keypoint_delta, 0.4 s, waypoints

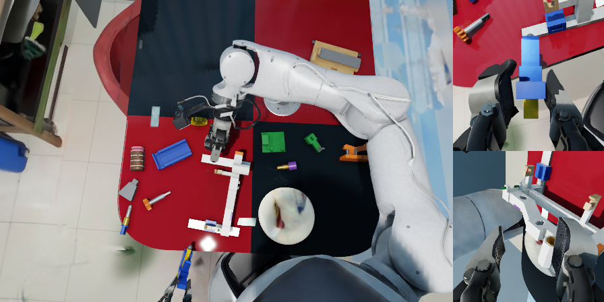R -37 764 166, -24 64 -73, -6 74 67, 48. L -129 880 -179, 16 40 90, 93 25 -27, 26. Camera 994, 0 97 22, 100 0 0

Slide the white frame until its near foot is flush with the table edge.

R488492467554538513524524531 L517511474457537484503557465
